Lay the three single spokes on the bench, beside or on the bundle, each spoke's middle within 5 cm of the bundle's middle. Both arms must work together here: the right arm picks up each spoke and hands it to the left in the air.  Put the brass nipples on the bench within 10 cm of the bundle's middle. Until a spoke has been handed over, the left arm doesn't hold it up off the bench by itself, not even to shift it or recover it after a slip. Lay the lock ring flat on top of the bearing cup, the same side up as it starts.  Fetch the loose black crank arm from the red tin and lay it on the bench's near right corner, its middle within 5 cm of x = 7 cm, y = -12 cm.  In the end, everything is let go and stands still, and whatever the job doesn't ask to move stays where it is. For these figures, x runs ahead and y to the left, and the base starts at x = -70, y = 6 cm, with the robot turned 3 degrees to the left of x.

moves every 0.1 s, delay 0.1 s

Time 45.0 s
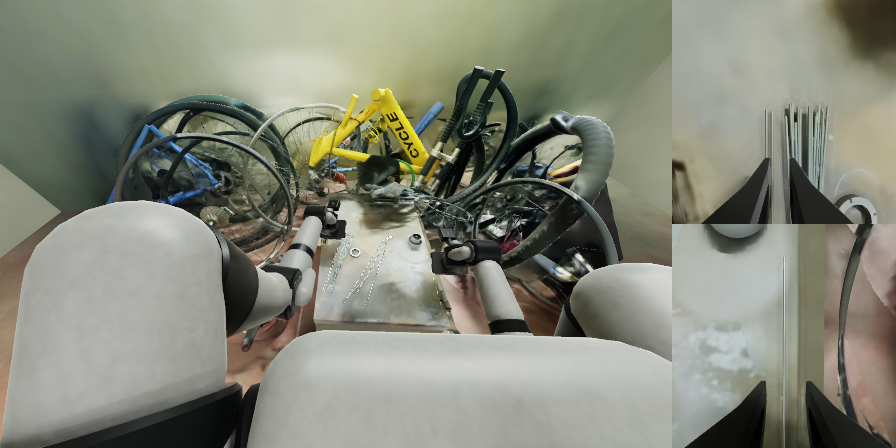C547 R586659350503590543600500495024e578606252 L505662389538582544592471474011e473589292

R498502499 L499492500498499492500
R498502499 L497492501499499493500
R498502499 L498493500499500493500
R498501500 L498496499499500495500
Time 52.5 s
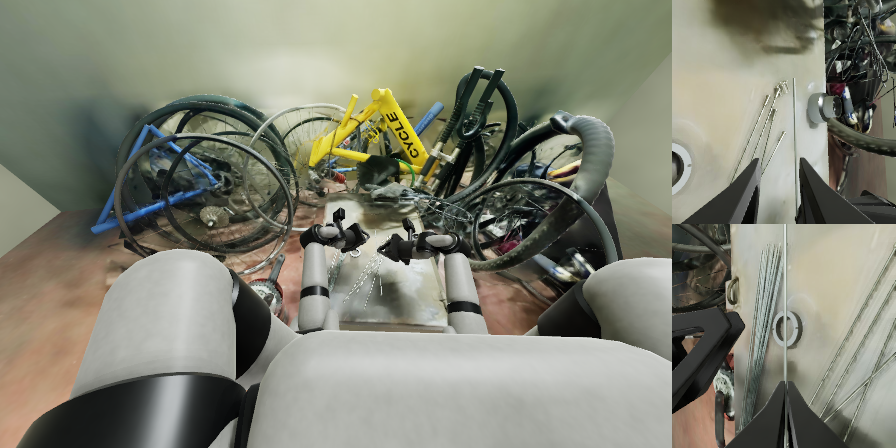C547 R534650361436563545569572497001e561607262 L527647372569553549563422496023e487605269

R496501503500500501499 L504500497
R494499504501500502499 L505499497500499498500
R494499503 L504501498
R496498502 L504501499
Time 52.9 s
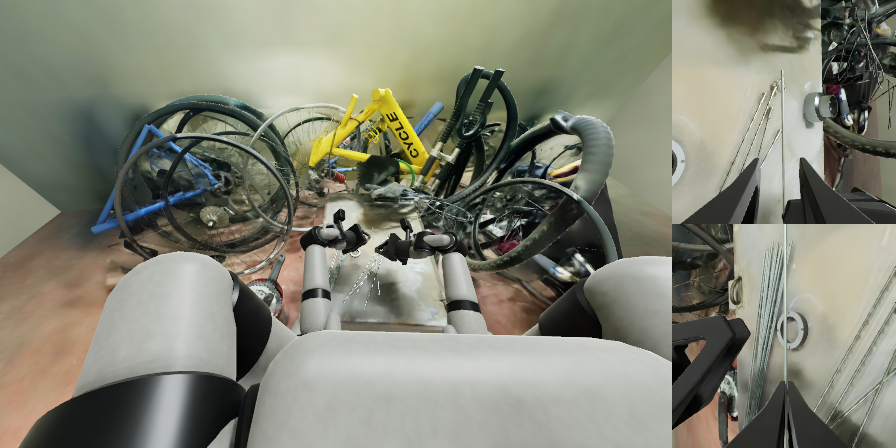C547 R533651361436562545568573496001e561607263 L527646371569552550562421497023e488605268

R498499502 L503500500
R498499502 L503500500
R498499502 L503500500
R498499502 L503500500
R498499502 L503500500
hold
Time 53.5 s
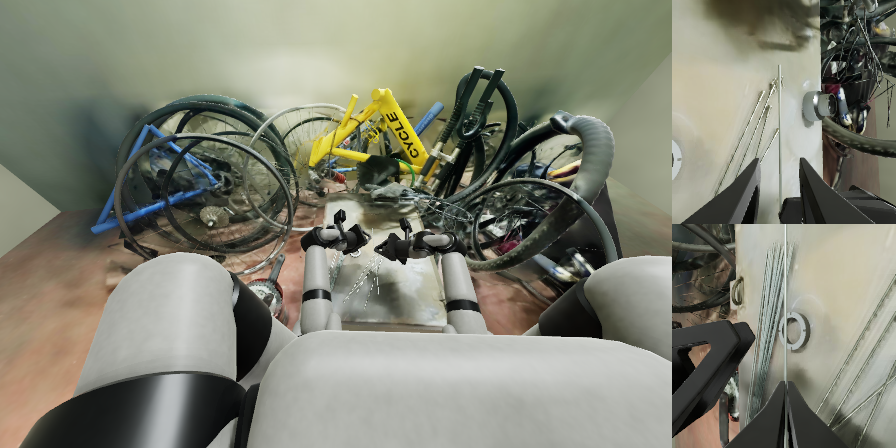C547 R533650362436562545568573497001e561607263 L528646371569552550561421497023e488605268

hold
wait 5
L504504503
L508507505
L511509505
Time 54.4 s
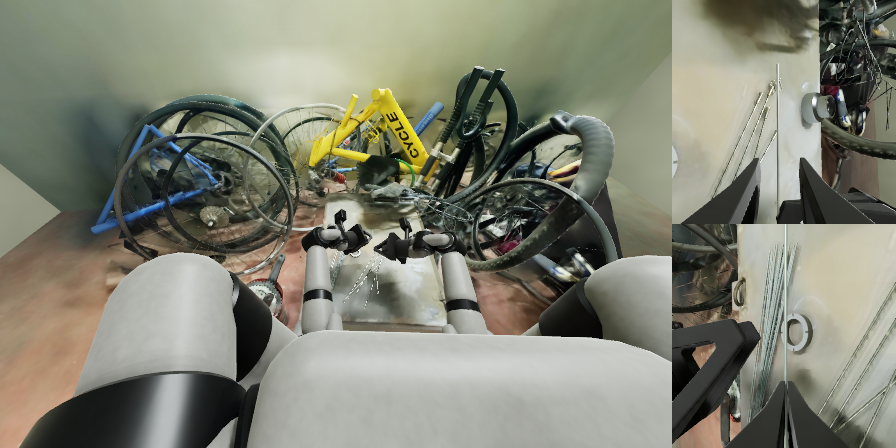C547 R532650362435562545568573497001e561607263 L529647371569552550561421498023e488605268

L509507507
L509506508
L510506508
L506504505500501500476
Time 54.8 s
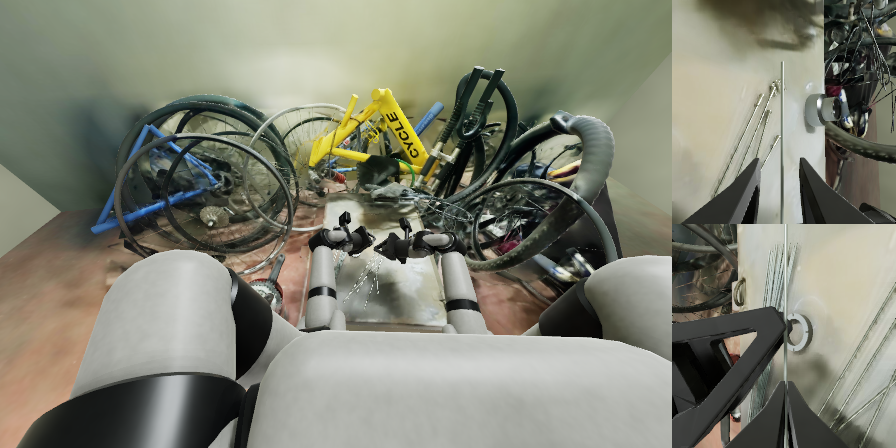C547 R532650362435562545568573497001e561607263 L533651373569552550561421499023e489604270

L503500503500501500476
L500499502501501500489
hold
hold
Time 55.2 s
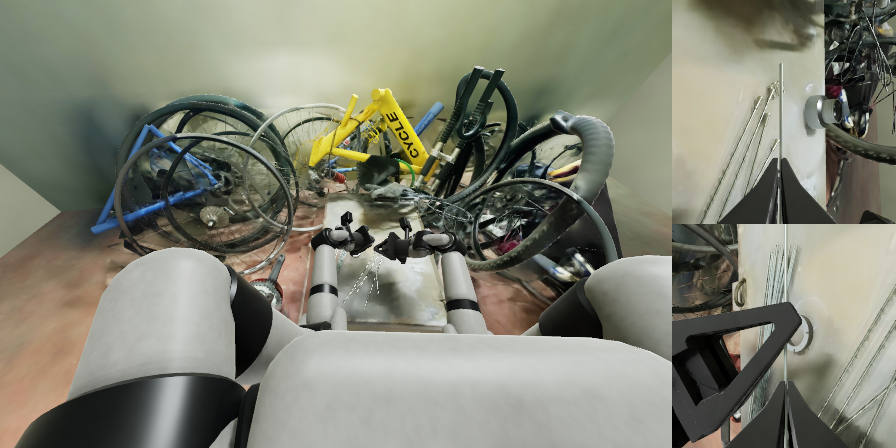C547 R532650362435562545568573497001e561607264 L534651374569552550561421498001e489603272

hold
R501501499500500500523
R500501499500500500523
R500500500500500500517
hold
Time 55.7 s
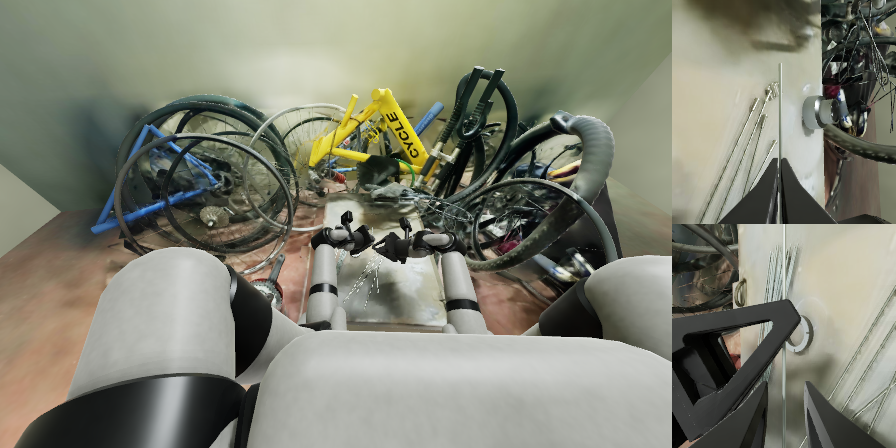C547 R532650362435561545568573497023e561607264 L534650374570551550561420497001e489603272

L500502500
hold
hold
R504502503500498497510 L492502502500501505499
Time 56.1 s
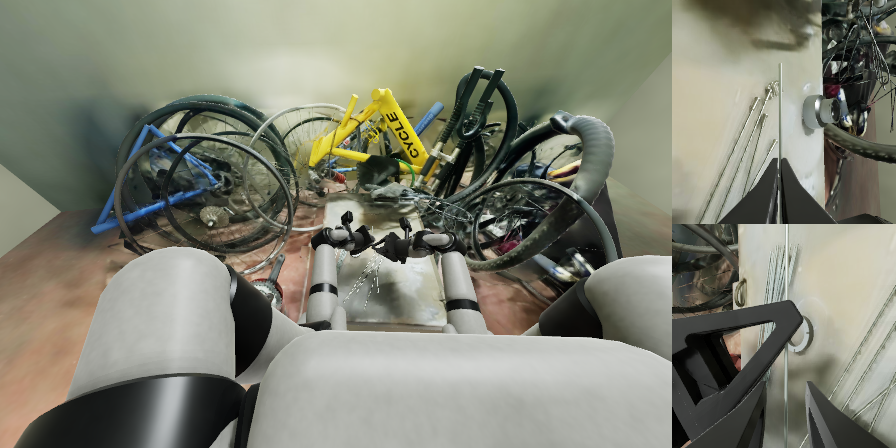C547 R532650362435561545568574497023e562606264 L534651374570552550561420497001e489603272

R507504507501497494510 L485503505501502509499
R512506511503495489506e523491512 L476504508502504514499
R518509514504494486500e526488515 L471508506501506517499
R521511514503494485500 L468509507501506518499
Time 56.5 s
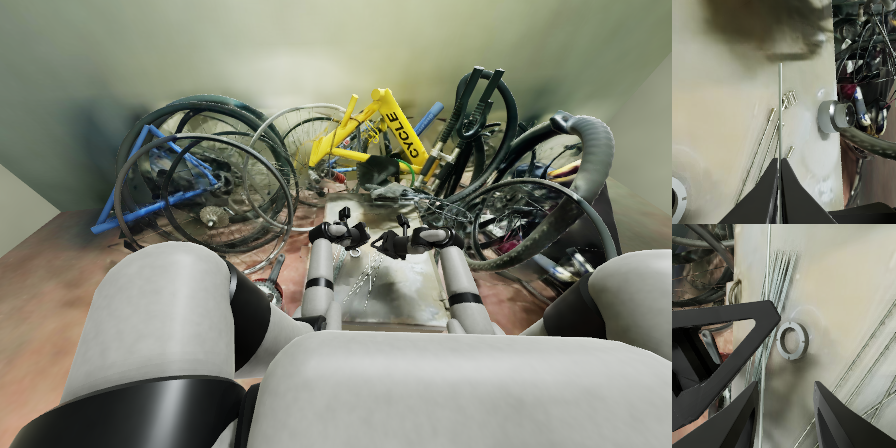C547 R533652365439567542575566504033e567603268 L527651378564560549571431492001e485601276

R521509516503494485500 L468507508501506519499
R518508515504493485500 L468507507501506519499
R519508516504494485500 L468507508502506518499
R520508516504494485500 L467508507502505518499
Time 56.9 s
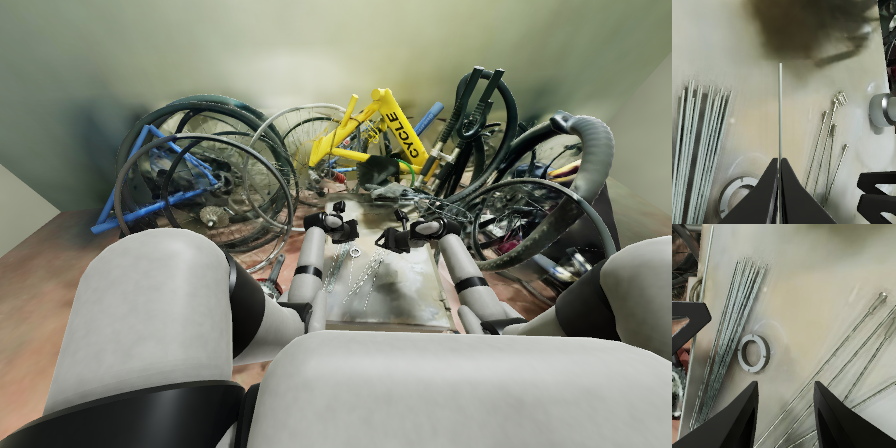C547 R538654370447575541584553512033e573599273 L517653381553571546584448484001e478599280

R519508515504494485500 L468508507502505518499
R520507516504494485500 L473509507501505517499
R520507516503494486500 L476511508502505516499
R520507516503493486500 L482519506502503510499
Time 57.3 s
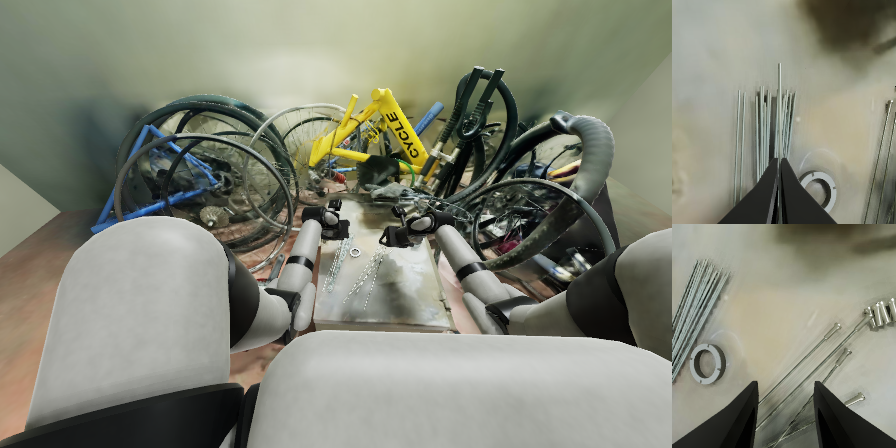C547 R544658376459582540591535522033e575593280 L506656384538581545592469477001e473596284

R520506517504493485500 L487526503501501503499
R519506516504494485500 L493522500
R518506516504494486500 L496513499
R516506516504493487500 L499504503
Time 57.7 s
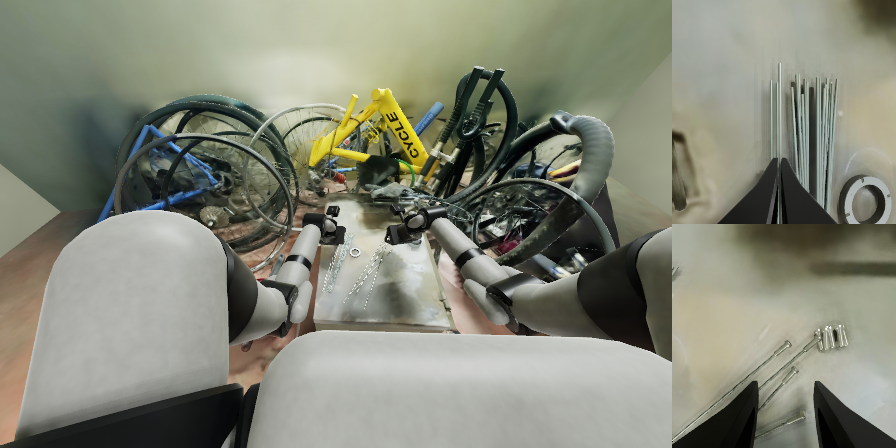C547 R551661381472587540594516531033e576586286 L503665384535583544593474474001e471593287

R513504517504493487500 L498502503
R508501512503496492500 L499502501
R501499505502498497500 L500501501500500500514
L500500501500500500510
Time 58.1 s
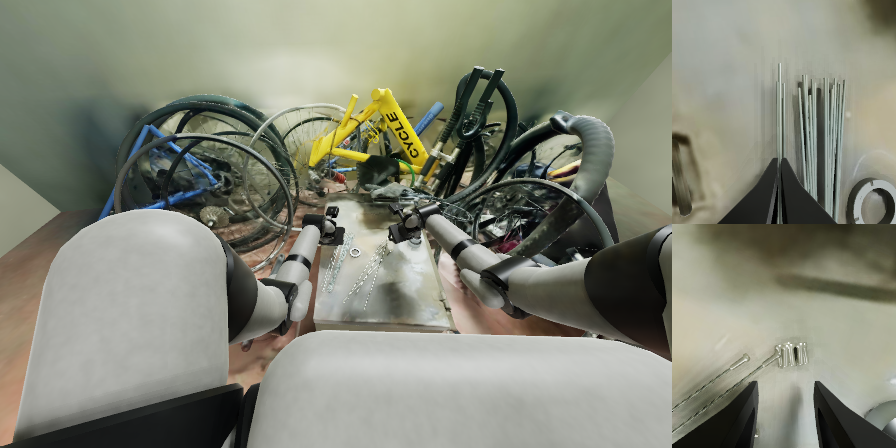C547 R555663386481589541593502538033e574582291 L502666385535582545593475474002e471593287

R502500501 L500499501500500500507
R503499502 L500500501
R503499502
R503500502
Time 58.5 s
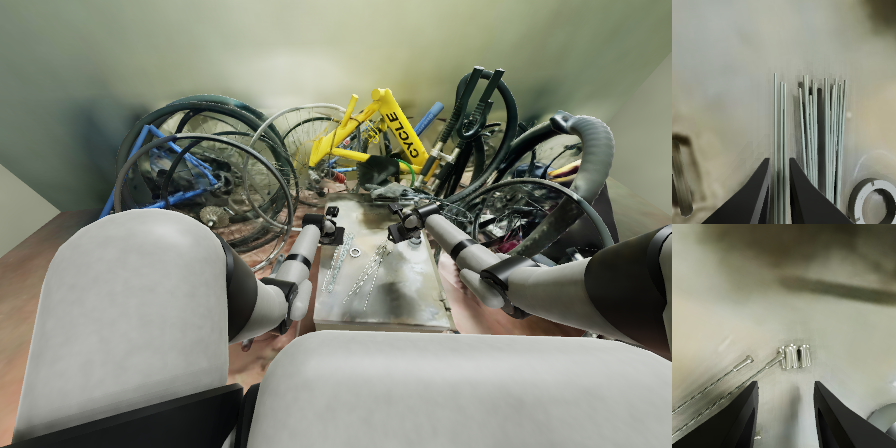C547 R555663386481589541592502538033e574582291 L502666385535583545593475474011e471593288

R503500502 L501493501499499494500
L502488500497499490500
L501487500497500489500
L499493499498500494500
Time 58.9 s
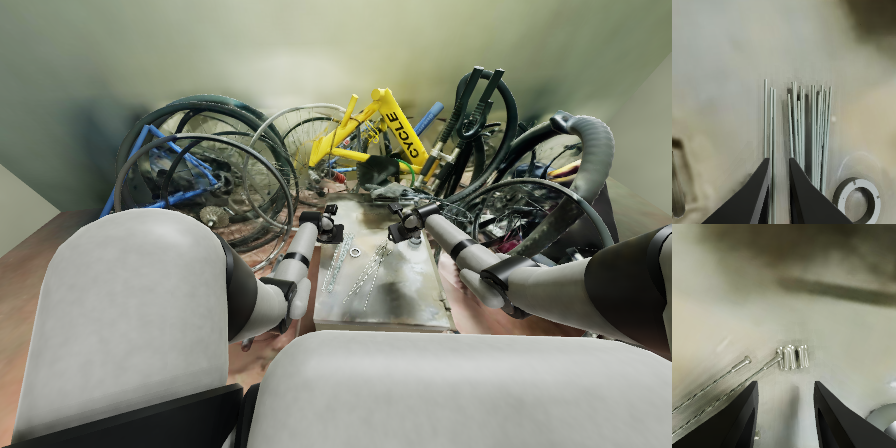C547 R555663386481589542592501539033e574582291 L504663385542580543591466475011e471592288

L497495499498500495500
L499494499498500494500
L498492499498500493500
L498492499498499493500
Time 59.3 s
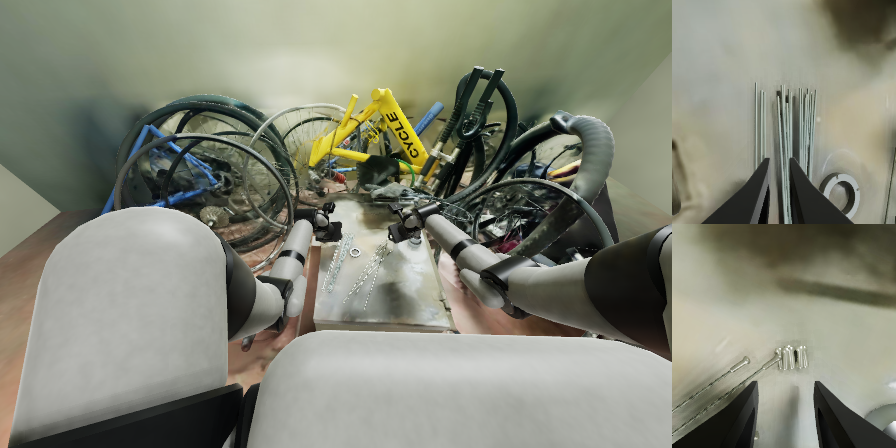C547 R555663386482589542592501539033e574582291 L503660385548577541587458475011e469592288

L499492500498499493500
L500494500498500495500
L500497499
hold
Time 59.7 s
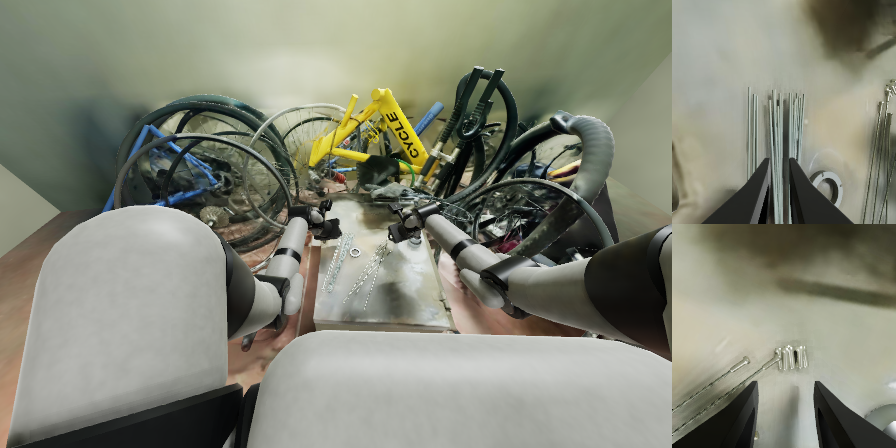C547 R555663386482589542592501539033e574582291 L503657386554574540584452476011e468591289

L499502497
L499502498
L499502498
L499502498
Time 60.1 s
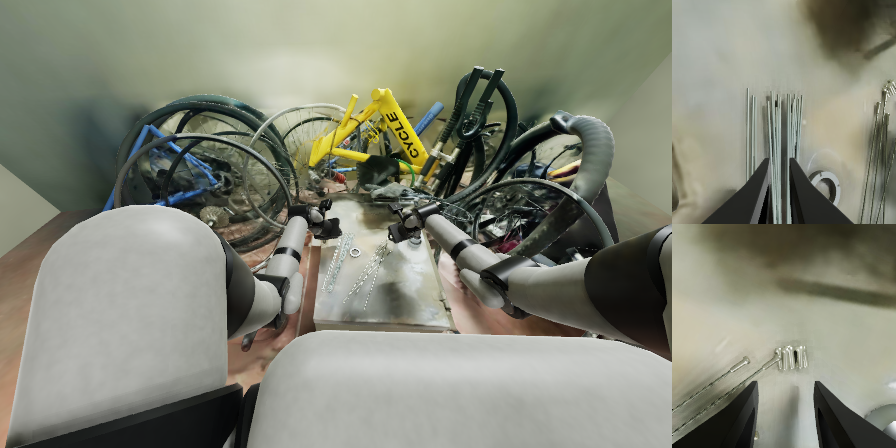C547 R555663386482589542592501539033e574582291 L503657386554574540584451476011e468591289

hold
hold
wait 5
R498502505
R497504510500498500500
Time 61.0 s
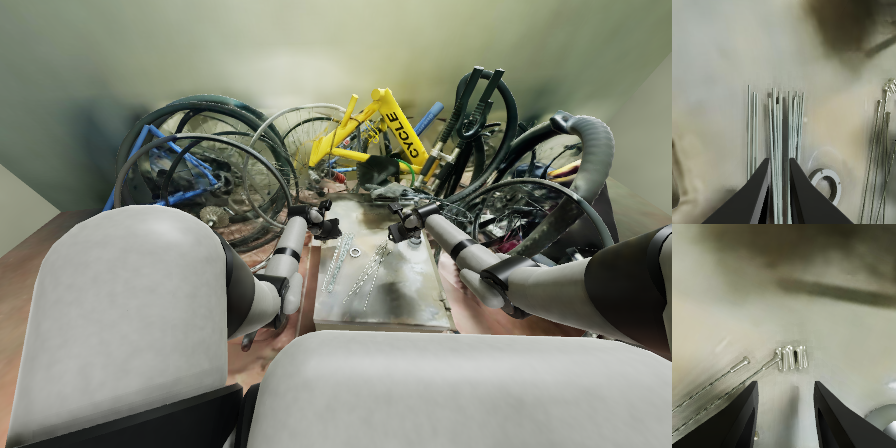C547 R556663386482589542592501539033e573581292 L503657385554574539584451477011e468591289

R495504513499497501500
R493501516
R493500512
R489502504
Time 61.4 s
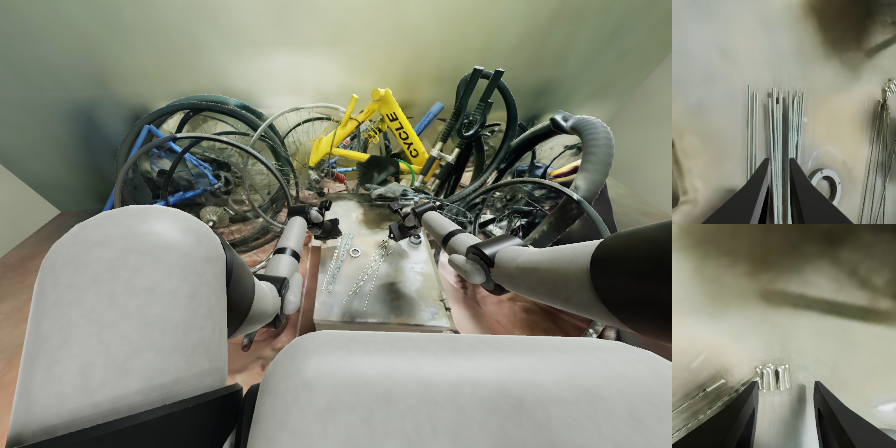C547 R557665391481589541591500541033e566575298 L503657385554574539584451477011e468591289

R491504501
R498507498
R499506497
R496505498
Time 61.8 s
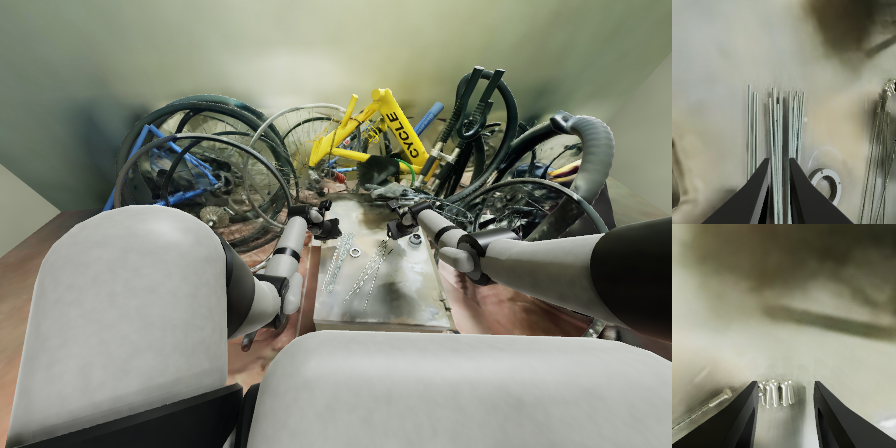C547 R556665392481589541591500541033e562573300 L503657385554574539584451477011e468591289

R497504499
R496504498
R496503498500499501467
R497502498500499500467
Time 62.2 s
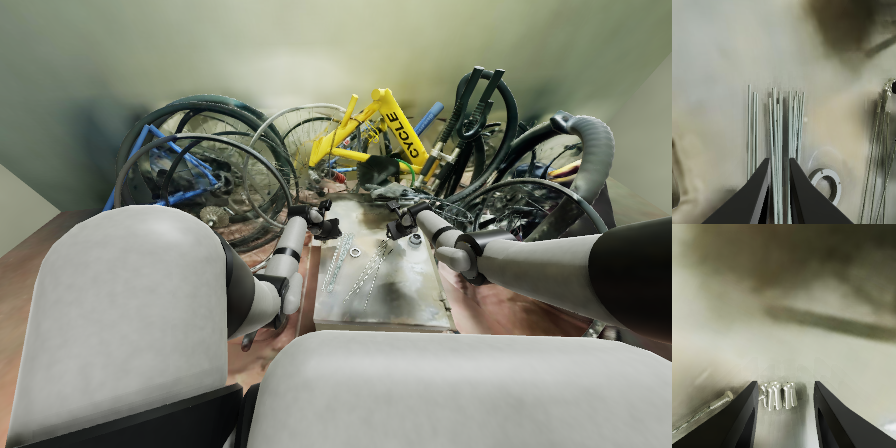C547 R554666392480589541591500542019e561574300 L503657385554574539584451477011e468591289

R500502498500500500481
R504503498
R505502499
R503501500
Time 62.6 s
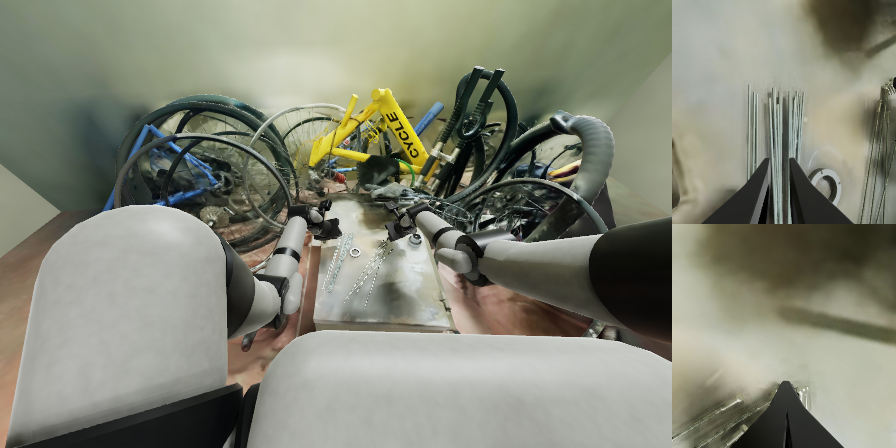C547 R553666392479589541590501543000e562574300 L503657385554574539584451477011e468591289

R503496500
R503491500
R503487497
R503483497
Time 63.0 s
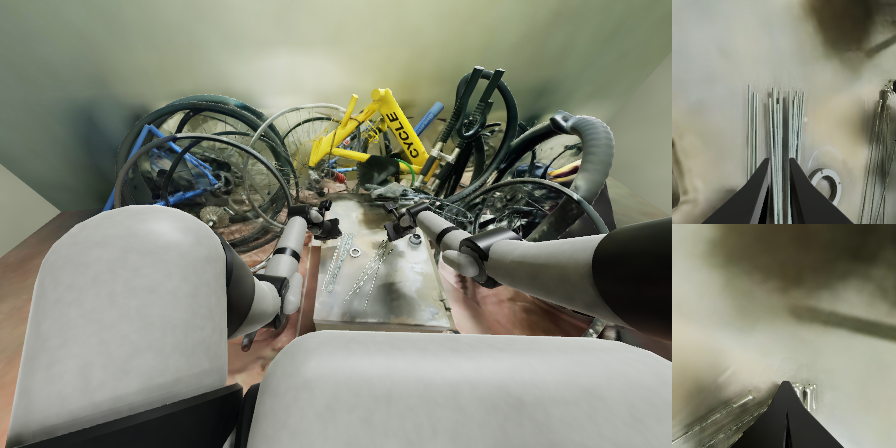C547 R552665391478589541590502544000e564573299 L503657385554574539584451477011e468591289

R503490497
R506499498
R505505495
R503504496
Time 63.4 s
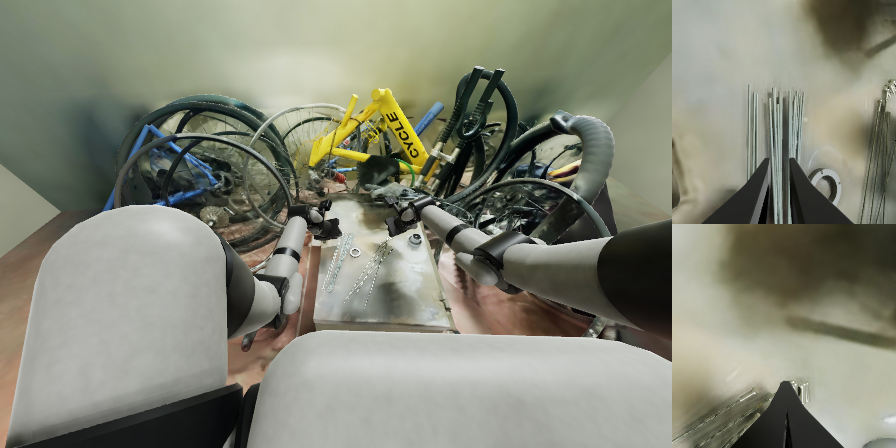C547 R552660392479588542590501543000e570574298 L503657385554574539584451477011e468591289

R503504496
R502503497
R502503497
R502503497
R502503497
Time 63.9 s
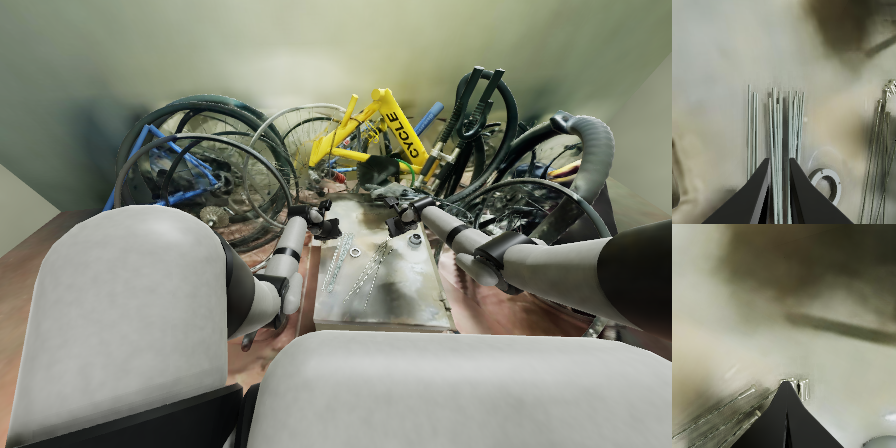C547 R552660391479588542590501543000e570574297 L503657385554574539584451477011e468591289

R502503498
R502502499
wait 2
R501502500500500500534
R501504500500500500534
R502507500499500500526
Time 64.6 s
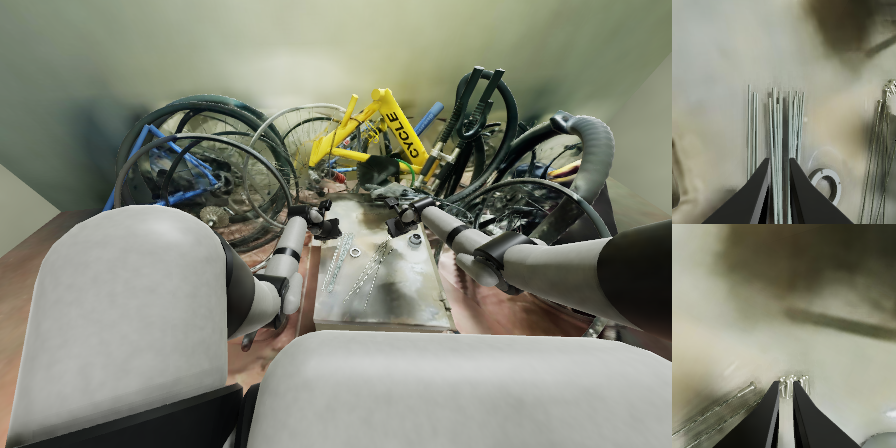C547 R553661390480589541591501542018e569574298 L503657385554574539584451477011e468591289

R502508502500500500506
R497507503
R495505505
R496504504
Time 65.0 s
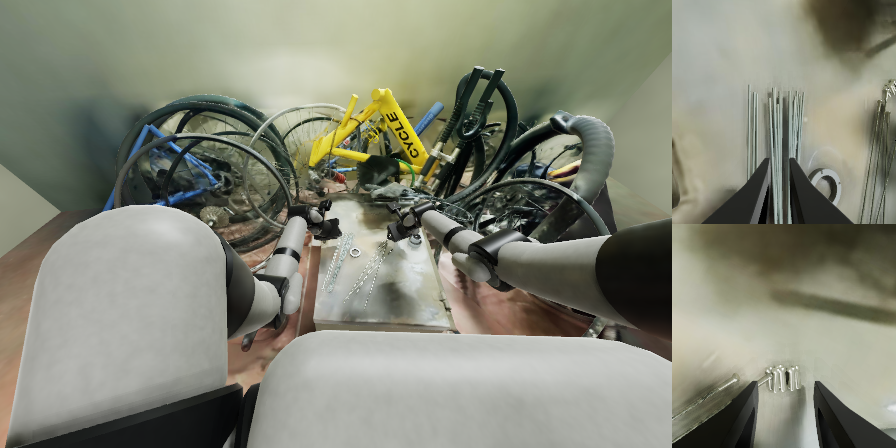C547 R556665389481590540591500541033e567573299 L503657385554574539584451477011e468591289

R495504503
R494502503
R492503501
R493503501
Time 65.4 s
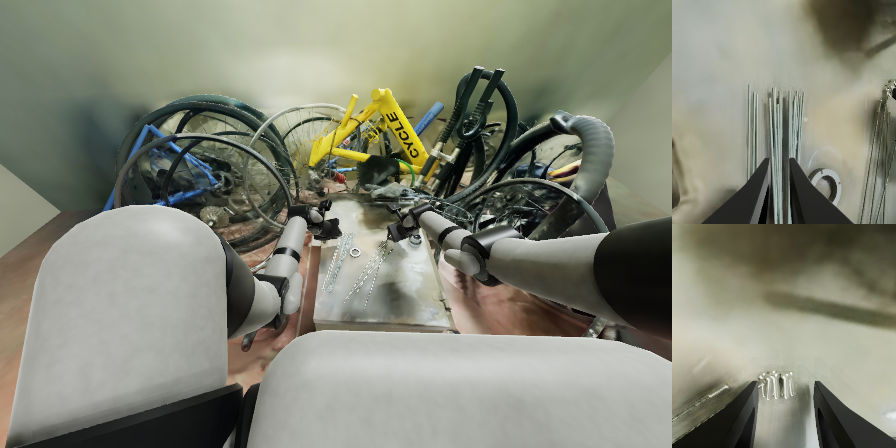C547 R556666390481589541591500541033e564573300 L503657385554574539584451477011e468591289

R496504500
R496504499
R495502500
R495501501500499501466
